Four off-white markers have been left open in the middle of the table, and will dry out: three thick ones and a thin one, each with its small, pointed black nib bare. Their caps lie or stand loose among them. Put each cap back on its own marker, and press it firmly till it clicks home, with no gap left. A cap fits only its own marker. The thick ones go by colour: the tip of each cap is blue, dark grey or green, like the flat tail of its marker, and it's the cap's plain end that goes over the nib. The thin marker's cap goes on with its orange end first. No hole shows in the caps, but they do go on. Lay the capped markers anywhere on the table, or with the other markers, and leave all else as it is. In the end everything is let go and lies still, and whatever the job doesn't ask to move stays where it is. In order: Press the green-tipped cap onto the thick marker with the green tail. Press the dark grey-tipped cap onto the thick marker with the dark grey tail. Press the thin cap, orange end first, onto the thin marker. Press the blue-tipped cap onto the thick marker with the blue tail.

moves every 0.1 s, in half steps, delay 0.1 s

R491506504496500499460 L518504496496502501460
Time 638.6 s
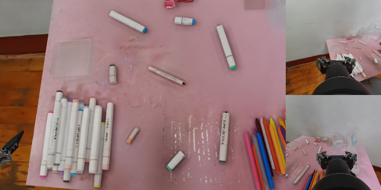C567 R535677316484557580598498520101e528623168 L371683296526561575594501466101e331585169

R481514506491500498460 L537510491493506504460
R468516513489500498460 L559512488491510504460
R464518513487500498464 L569514486487510505464
R474510511492498500476 L549506492492506502476
R474510513491498498487 L551504492494506501487
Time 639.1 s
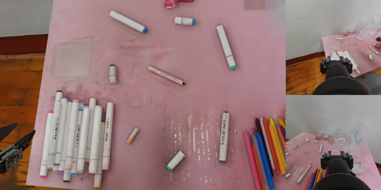C567 R530681317485565575598499520044e528625172 L382687293528568568592501461044e330587172

R470520512487500496500 L558516486489508506500
R472510512493500497500e515504522 L551506492492508502500
R472512512492500500500e515504522 L551506492492508502500
R469520510487498496500 L560516486487508507500
R476512513491498498500 L549506492493506504500
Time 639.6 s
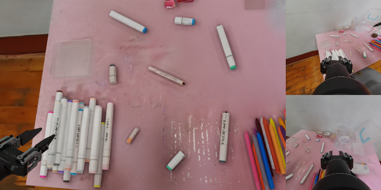C567 R523685319486571569598500520036e532626178 L394691290529575560589501455036e330592176

R480518504489496494500e614446550 L551506492492508502500
R467524507487498496500 L558516484489510506500
R479516506491496496500 L549506492495506503500e496522531
R473518508489498498500e555470562 L549508490493506504500e495524538
R472522512487500495500e562462585 L558514486489510506500
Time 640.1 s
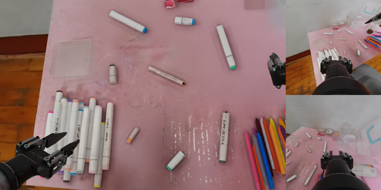C567 R516689321487578561598500521036e554617191 L406694287529581552586501449036e332600182

R480514512491496496500 L551508490492506502500
R478514511491498496500 L549510490493506504500
R473522509487500496500 L558516486489508508500e477524600
R476512511491498498500 L549510490493506504500e465508601
R484514513491498496500e517480564 L540514486493510507500
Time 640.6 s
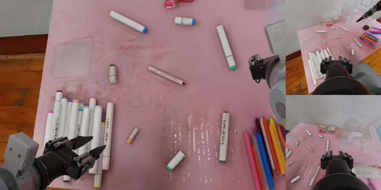C567 R509694324488584553598500521036e563611208 L420696284528586543583500445036e332609196

R474522511487500495500e514478581 L559518480487510509500
R482512514493498495500 L546512487491510506500e493508606
R480512514493498497500 L542514483493510506500
R471522510487500496500 L555520479489508508500
R474514511491500498500e501482565 L547512489493506506500e521514592
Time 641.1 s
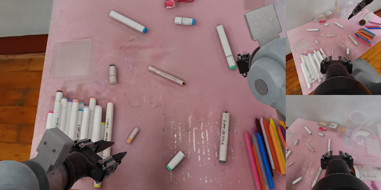C567 R503699325490589544598500521036e564608222 L432700280525591534579500439036e331612221

R478512515491498498500e496484562 L544514487493508506500e529512584
R478520513487498495500 L553520481489510508500
R478512515493500495500 L547512490493508506500
R480510512493500497500 L537512491493506506500e537510564
R483516507491500498500e490484551 L537514491493506507500e543508569
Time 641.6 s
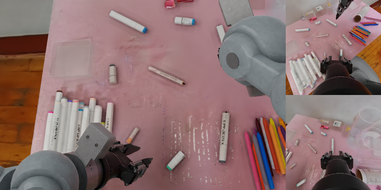C567 R496702328492593536598500522036e562606237 L444703277522594525575500434036e340617242

R480512514493498497500e488484551 L542510494495506507500
R490510510493498497500 L529512490495506505500
R491508508 L524508495496504503500e527498542
R491506506496500499500 L516508497497502505500e524492546
R491506504e495476538 L516506497
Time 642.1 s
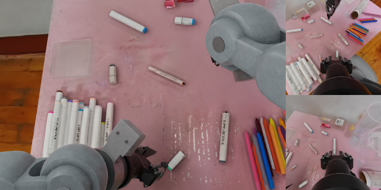C567 R492705329493595530597500523036e559604246 L452705275519596520572500431036e349618254

R493504507498500498500e498472539 L514506497498504502500
R497504507 L512504498e518488539
R495504505498500498500 L512502498498502502500e520482549
R495504503e494480530 L510504498
R495502503498500498500e497470535 L511506496498502502500
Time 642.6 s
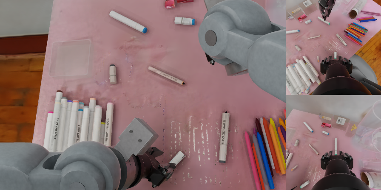C567 R490707330493596528598501522036e558600252 L456706274518597518571500429036e354616262

R501500506 L504504499e511488526
Le505486524
hold
hold
hold
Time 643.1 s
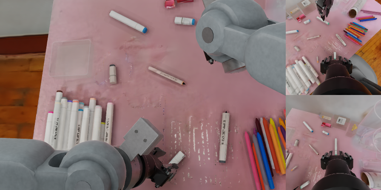C567 R490707330494596527597500522036e558597256 L457707274517597518570501429036e356615266

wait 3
R501514504 L502514502
R501526506502500498500 L505526505498498500500
R503528505 L502530508e518488527
R502526500e489482529 L502524508500496500500e518480537
R504516501e494470532 L498512509
R507508507 L498512502
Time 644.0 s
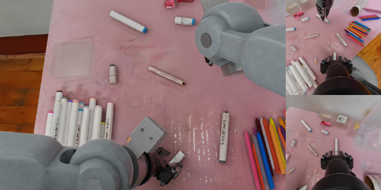C567 R490712331494596527598499522036e555597259 L458712275517597517572500430036e359613271

R501510506 L503512504e513486526
R498514502 L501512506e517480533
R500514502e490484522 L501512506
R502516500e491480524 L500514502
R505508505 L501512504
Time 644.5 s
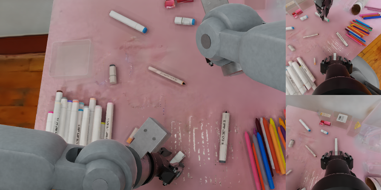C567 R490715332495596527598499522036e554594263 L458715276517597517572500430036e361611275

R502504502 L498506502e509490516
Le507488517
hold
hold
hold
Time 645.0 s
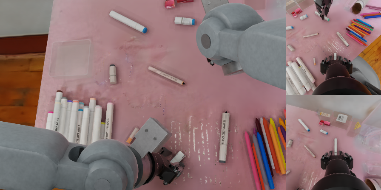C567 R490716333495596528597499522036e553593265 L458716276516597517572500430036e363610277

hold
R500500500500500500464 L502500500500500500464
R500500500500500500464 L502500500500500500464
R500500500500500500476 L500500500500500500476
R500500500500500500487 L498500500500500500487
R500500500500500500487 L500500500500500500487
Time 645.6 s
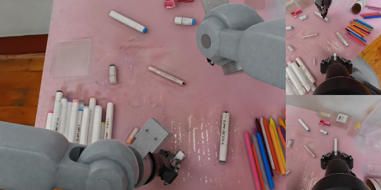C567 R490716333495596528597499522013e553593265 L458716276517597517572500430013e363609277

R500500500500500500487 L500500500500500500487
R499482496500498500490 L499480504500504500490
R496462493500496500490 L498462509500508500490
R492464481500488500490 L493464524502520500490
R484476473500480500490e514464509 L490474533502532500490e494432552
R480490463500476500490e509464514 L483488538502536502490e504422558
R483494467500476500490 L483498538500536502490
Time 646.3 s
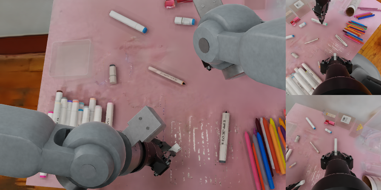C567 R487710328492596527595499532013e556588265 L457709281520597514558500419013e361600284

R485498464500478500490 L482504534500534502490
R487498464500478500490 L480504541502534502490e515432542
R484498462500478500490e501472516 L479504539500534502490e526422548
R485498466500478500490e496466521 L482502544502536502490
R481498467500476498490 L482504540502536502490
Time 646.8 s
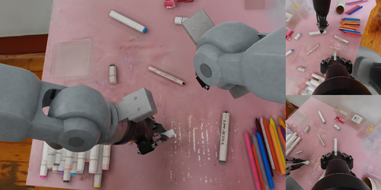C567 R483710319486596525586499551013e557583267 L454709289523597506529499404013e364583295

R481498465500476500490 L482504540502534502490
R478498464498476500490 L482502542502534502490e546432534
R485498464498478500490e491474518 L482502542500534502490e554430534
R483498467500478500490e488470523 L480502545502536502490
R481496465500476500490 L480504541502534502490
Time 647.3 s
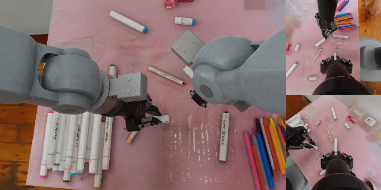C567 R478710310482596521574500568013e556578271 L451709298525597499496500400013e373568302

R480498463500476500490 L482502540502534502490
R483498467500478500490 L484502542502534500490
R487498478500486500490e486480519 L488502531502520502490
R491498484500488500490e482478522 L489502527500516502490
R491498484500486500490 L492502520500520500490e500504500
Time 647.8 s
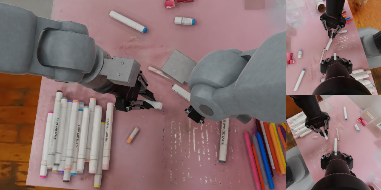C567 R474709303478596517561500579013e553574274 L447710305523597493470500405013e378562304

R492500481500488500490 L490502531502518502490e494506499
R491498486500492500490 L495500517500512500490
R491498487500492500490e485484515 L499500515502512500490
R493498487500492500490e484482520 L497500515502512500490
R496498489500492500490 L495500515500512500490
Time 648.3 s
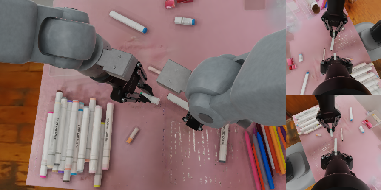C567 R472709299477596515554500584013e551571277 L446710309522597490457500410013e379563304

R495500487500492500490 L493500518500512500490e493508497
R494498491500492500490 L495500517502510500490e489512496
R495498495 L500502508
Re493492507
Re493494506
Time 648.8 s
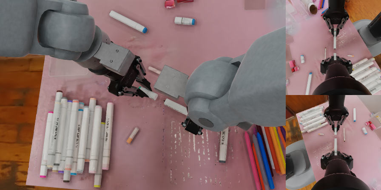C567 R471709297476596514550500587013e549570279 L445710312521597488450500413013e379563304

hold
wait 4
R498502502 L502498498
R496502503 L505496495
R493502504 L509498494
R489502504e479494517 L511498496
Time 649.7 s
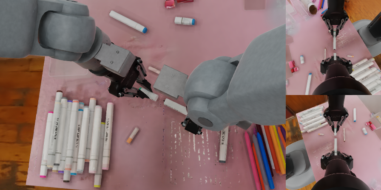C567 R470709297476596514549500587014e548569280 L445710311521597488450500413013e378564304

R487500507e477494517 L513498493
R488498511 L514498491e491514496
R486500509 L520500486e489520496
R484502509502498502490 L520504486497502496490
R482502512 L519506484497504496490
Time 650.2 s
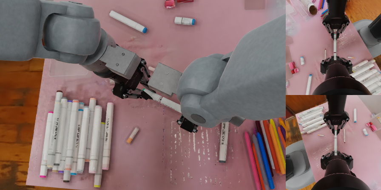C567 R468710298477596514549500587014e545568282 L447710311521597489450501413013e378566303

R480502512503498505490 L523506483497502496490
R478502513503500505490 L525506481497502495490
R478502513 L525506481497502495490e495522495
R476500515 L525504481497502495490e495522495
R476500515503498505490 L523504481495502495490
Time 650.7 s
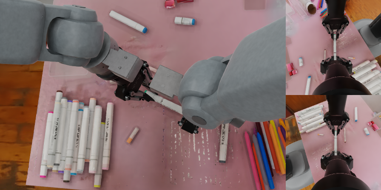C567 R468712298476596514549500587014e544570282 L448713310521597489450501414013e377569303

R478502513 L519506484
R480502512 L519506484
R484502509 L515506485498502498490
R487502507502500502490 L512504487e493516495
R491502504 L508504490e491516494
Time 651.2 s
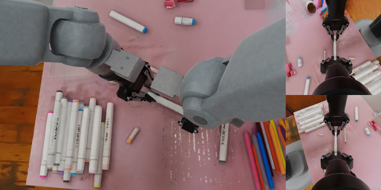C567 R468714299476596514549500587013e543572282 L448715310521597488450501414013e377571302

R491502504 L507502493498500498490
R495502505 L504502497
R498506500500500500490 L502504498500500500490
R498504500 L501504496
R496502501 L503502495
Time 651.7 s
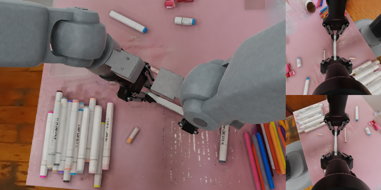C567 R468715299476596514549499587013e543572282 L448716310521597488450500414013e376573302

L504500497
L503500495
L503500495
L503500495
L503500495
L504500497
L504500497
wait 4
R498496502500500500523 L502494498500500500523
R498490502500500500523 L502490498500500500523
R502474500500504500519 L496474503500502500519
R511462492500508500505 L485462517502504502506
R517472482500520500500 L473470526502514502500
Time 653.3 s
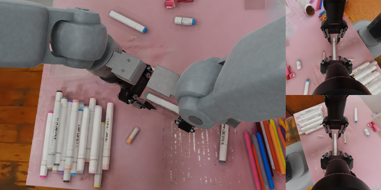C567 R467712299476596515551499586035e544572282 L449712308522597487448500415034e376572302

R522488475498532500500 L462486526502526502500e490484500
R521500465496536501500 L454498534503528504500e492494500
R521502465498536498500 L459500537502526502500
R520502465498534500500 L459500539502526502500
R518502466496534501500 L455502538503526504500
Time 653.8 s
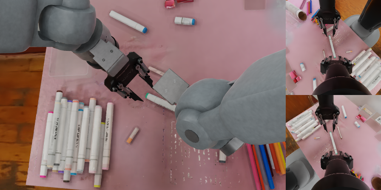C567 R471709295481596522573499568035e551574276 L443709312519596481429501430035e375568302

R522504467496536501500 L457502539505526503500
R518502468498536500500e527534462 L457500539505526503500
R523504465498536498500e527536460 L457500537503526504500e496504499
R519502463496536501500 L457500537503528504500e495508497
R520502465498534500500 L460502537502526502500
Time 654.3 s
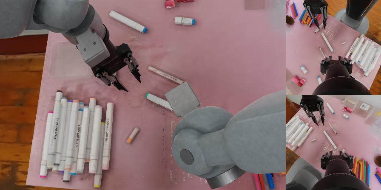C567 R476709289489596526592499540035e556582269 L435709318513597478412501452035e377567303

R520502467498534500500 L459500537502526502500
R520504465496536501500 L456502535503526504500
R520502469498534500500 L459502537505524503500
R514502477498520500500e511520473 L473500530504514501500e491508498
R512502477498516500500e511518475 L473498526502512502500e487510496
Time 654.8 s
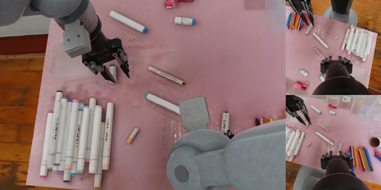C567 R480709284497596528599500511035e558587263 L427710323507597476403501475035e379567303

R514502481498520500500 L474500522502514502500
R514502477498520498500 L472500524502512502500
R513502483498514498500 L478500521502508502500
R507502484498512500500 L478500521503508504500
R509502486498512500500 L479500518502510502500
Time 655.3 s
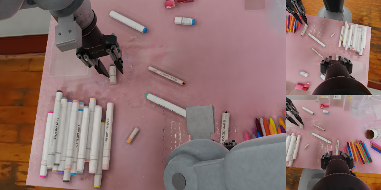C567 R482709281501596528600500496035e559591259 L424709326504597475401501487035e378569303

R511502484498512500500 L480500520502508502500e489508496
R513502483498514500500 L476500521502508502500e487510496
R509502486498508498500 L483500516
R506502491 L487500515
R503502493 L490500512
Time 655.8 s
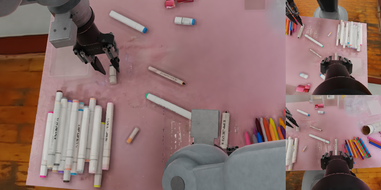C567 R483709279504596528599500486035e560592258 L421709327502597475400501495035e378570303

R503502493 L490500510
R503502493 L490500510
R503502495 L490500510
R503502495 L491500508
R504500497 L495500505
L497500505
hold
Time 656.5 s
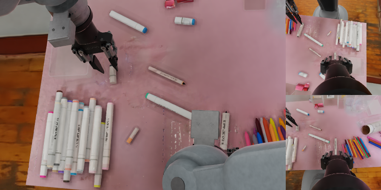C567 R484709279504596527599500487035e560592258 L420710328502597475400501494035e377570302

hold
hold
hold
R501512504 L501510496
R501520506 L501518494
R501522506 L500522490500498502500
